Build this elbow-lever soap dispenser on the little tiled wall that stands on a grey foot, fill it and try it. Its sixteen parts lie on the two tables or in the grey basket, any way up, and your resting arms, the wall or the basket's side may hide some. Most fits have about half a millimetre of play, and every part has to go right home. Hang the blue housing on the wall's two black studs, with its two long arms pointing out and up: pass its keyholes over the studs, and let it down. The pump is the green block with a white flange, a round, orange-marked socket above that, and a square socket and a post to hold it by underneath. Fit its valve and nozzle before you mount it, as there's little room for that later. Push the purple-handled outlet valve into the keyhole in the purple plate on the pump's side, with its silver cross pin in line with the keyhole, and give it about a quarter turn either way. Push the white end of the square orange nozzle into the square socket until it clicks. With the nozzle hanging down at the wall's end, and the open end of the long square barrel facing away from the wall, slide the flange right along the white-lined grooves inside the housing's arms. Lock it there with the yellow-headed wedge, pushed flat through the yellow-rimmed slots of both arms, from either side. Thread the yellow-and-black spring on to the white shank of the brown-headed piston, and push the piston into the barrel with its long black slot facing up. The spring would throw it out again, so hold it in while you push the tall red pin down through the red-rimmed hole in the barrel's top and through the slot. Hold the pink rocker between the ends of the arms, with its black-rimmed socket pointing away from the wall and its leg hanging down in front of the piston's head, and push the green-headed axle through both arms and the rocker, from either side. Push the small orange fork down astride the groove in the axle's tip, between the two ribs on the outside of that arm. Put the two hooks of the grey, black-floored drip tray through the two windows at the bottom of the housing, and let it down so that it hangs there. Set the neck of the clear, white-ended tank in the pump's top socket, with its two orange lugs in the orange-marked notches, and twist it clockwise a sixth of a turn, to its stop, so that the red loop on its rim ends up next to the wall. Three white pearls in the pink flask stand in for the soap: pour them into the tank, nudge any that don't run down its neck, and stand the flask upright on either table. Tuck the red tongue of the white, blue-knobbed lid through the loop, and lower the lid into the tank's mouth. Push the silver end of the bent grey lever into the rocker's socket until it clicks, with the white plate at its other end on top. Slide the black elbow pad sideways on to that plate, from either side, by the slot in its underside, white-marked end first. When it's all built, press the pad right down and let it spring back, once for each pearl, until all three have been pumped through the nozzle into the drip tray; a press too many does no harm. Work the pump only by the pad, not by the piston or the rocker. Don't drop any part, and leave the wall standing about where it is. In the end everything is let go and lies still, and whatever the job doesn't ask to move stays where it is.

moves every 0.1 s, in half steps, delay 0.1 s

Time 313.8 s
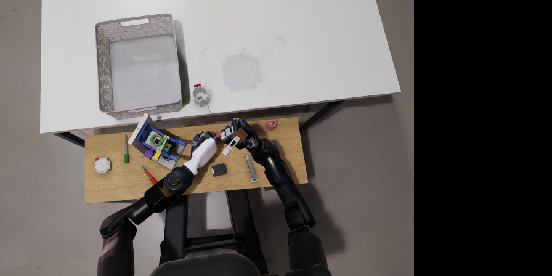C577 R519692292508402480441479578028e571747238 L494762306483541590598495521026e427743227

L525460435512516502490
L533434438516522500490
L535412450522526499490
L534404460524528501490e465464536
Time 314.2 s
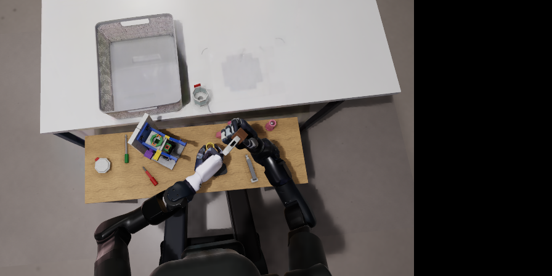C577 R519692292508402480441479578028e571747238 L501751294496532595599492507026e422742225

L533402466526530501490e463454548
L530400472528530502490
L524400469528528502490
L521398466528528502490
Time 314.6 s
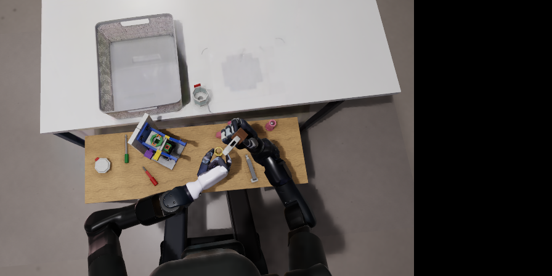C577 R519692292508402480441479578028e571747238 L507731287515515598599493486026e416735232

L517398464530530500490
L513398463530528500490
L505398462530526500490e468432546
L506396456531528498490e468426546
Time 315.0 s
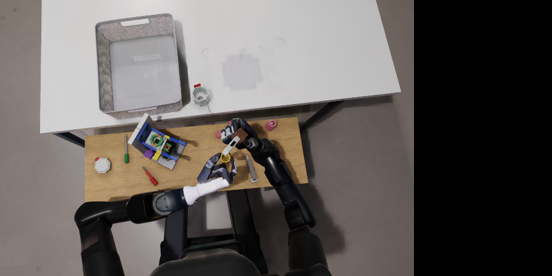C577 R519692292508402480441479578028e571747238 L510711279534495594594496466026e412726239

L502396454531528498490
L499396449528528500490
L495398445526528500490
L491396444529528498490
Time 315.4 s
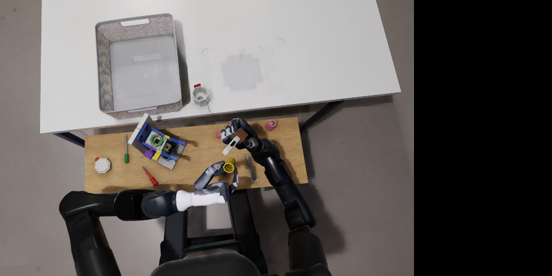C577 R519692292508402480441479578028e571747238 L511695270550481585586502450026e407714245

L488398442529528496490
L485400444529528496490
L464408479525522493490
L446416515523516491490
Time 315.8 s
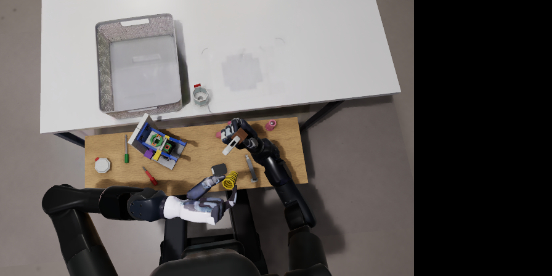C577 R519692292508402480441479578028e571747238 L508676258565465568574510434026e402702248

L448454539515502494490
L461486537506496497490e477504479
L472502525e488520482
L479504519
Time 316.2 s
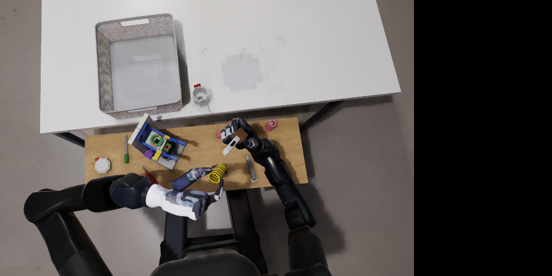C577 R519692292508402480441479578028e571747238 L500667263566456561571513431026e396697245

L489508519
L498512516
L504512513e512526500
L507512509e516530500
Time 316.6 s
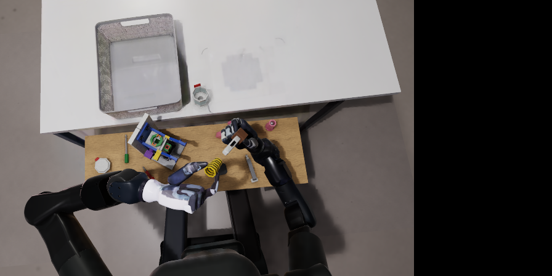C577 R519692292508402480441479578028e571747238 L499668266566457561572513432026e396700244

L507512511
L505510509
L501506504
L500504500
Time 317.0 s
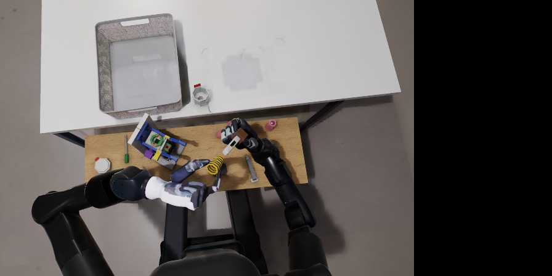C577 R519692292508402480441479578028e571747238 L500669267566457562572512432026e397702244

L500504502
L500504502
hold
hold
hold
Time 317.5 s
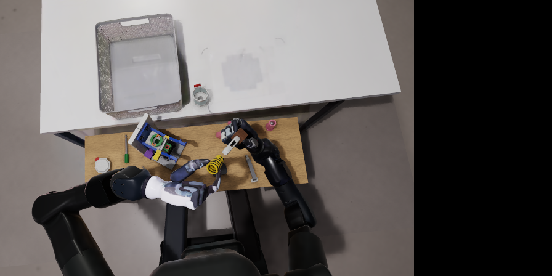C577 R519692292508402480441479578028e571747238 L500670267566457562572512432026e398703244

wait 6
L505500507
L508502513
L509500511
L509502509
L509504507
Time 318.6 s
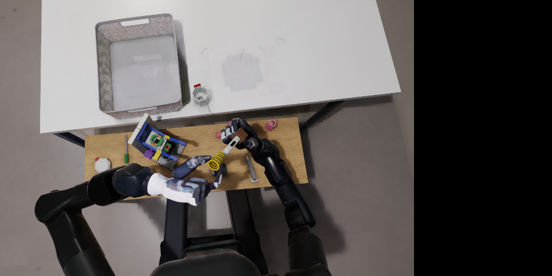C577 R519692292508402480441479578028e571747238 L501671270565457562572512432026e399704245

L505504505e512516502
L506504503e512520500
L507506507
L505506507
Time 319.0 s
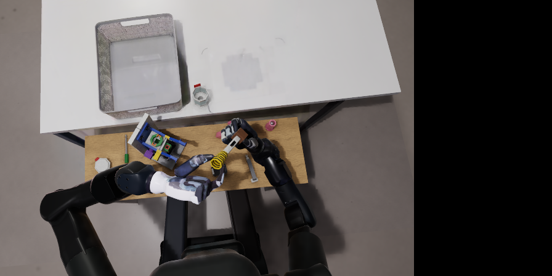C577 R519692292508402480441479578028e571747238 L502672271566457561572512432026e401706246

L502502502
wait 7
L500502502
L501504504
L505506507
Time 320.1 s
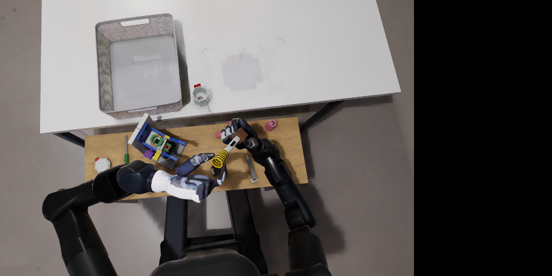C577 R519692292508402480441479578028e571747238 L503672271566457562572512432026e402707246

L507508509
L509510507
L507510509
L505506507e512518500
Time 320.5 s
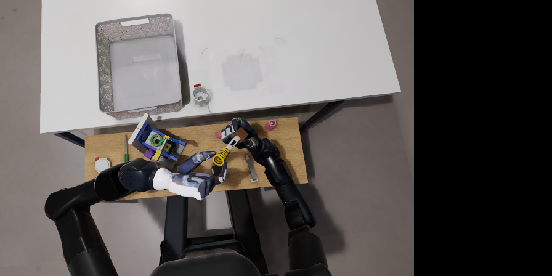C577 R519692292508402481441480578028e571747238 L504673273566457562572513432026e403707246

L501502504e508514499
hold
hold
hold
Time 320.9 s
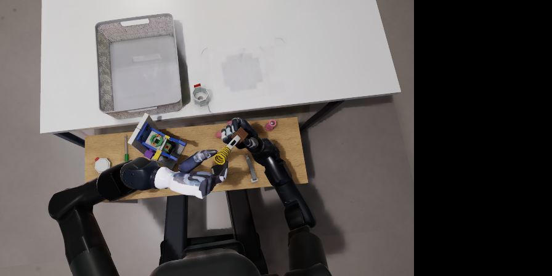C577 R519692292508402481441480578028e571747238 L504674273566457562572512432026e405709246

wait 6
L507508507
L512514516
L515518520
L515518522
L515518520
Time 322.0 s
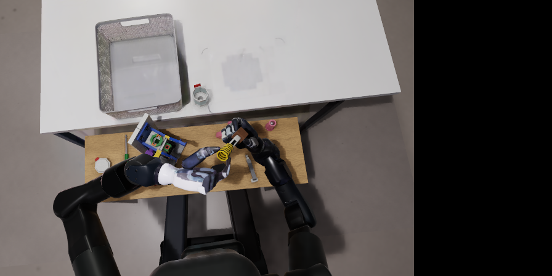C577 R519692292508402481441480578028e571747238 L507677277566457561572513432027e408712247

L516518518e526526500
L510512513e523526497
L509510509
L507508509
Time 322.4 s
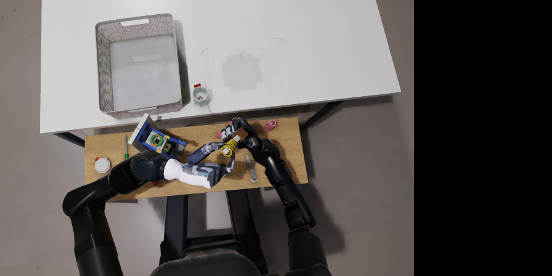C577 R519692292508402481441480578028e571747238 L509680279566457561572513432026e411715247

L507506507
L507506507
L507508507e516518498
L507508509e519520496
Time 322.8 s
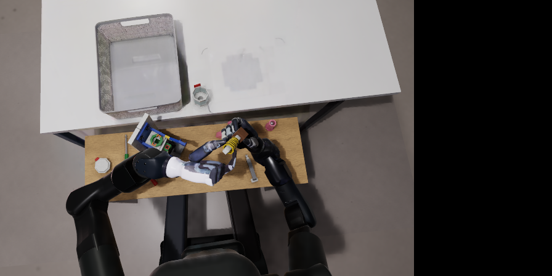C577 R519692292508402481441480578028e571747238 L510681281566457561572513432027e413716248

L507508509
L503506504
hold
hold
